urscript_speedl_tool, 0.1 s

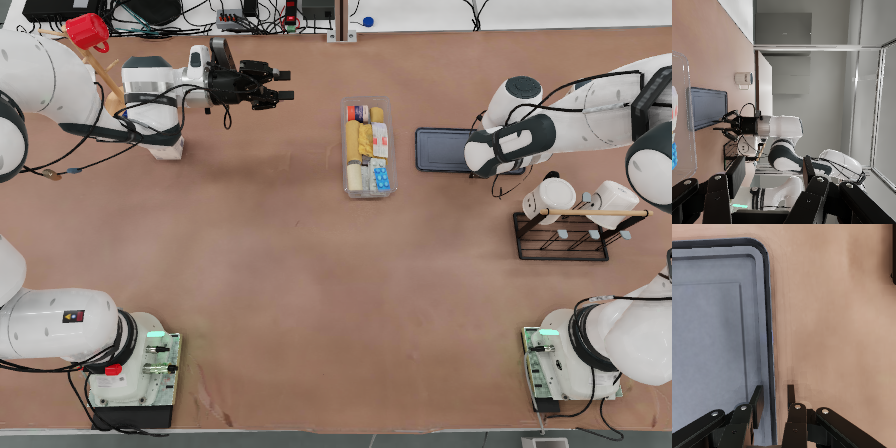R 373 1016 548, 3 100 0, -6 0 -100, 26. L -119 733 615, 100 0 2, 0 -100 0, 61. Camera 1038, -2 93 36, 100 2 0

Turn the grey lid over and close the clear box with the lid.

speedl(in_tool([0.000, 0.000, 0.000, 0.00, 0.00, 0.00]), a=5) # right
rq_move(181) # right
speedl(in_tool([0.000, 0.000, 0.000, 0.00, 0.00, 0.00]), a=5) # left
rq_move(82) # left
